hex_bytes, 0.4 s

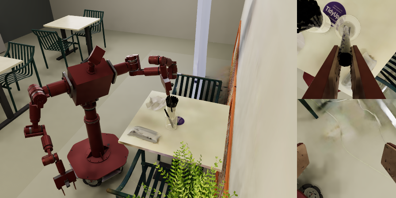R -579 1482 978, 25 91 -34, -82 1 -58, 74. L 147 925 1431, 20 98 4, 21 0 -98, 8. Base. Head 44 49. Camera 1266, 0 56 83, 100 0 0

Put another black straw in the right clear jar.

8008008008008008000007C28087E379883D826F5A800800800800800
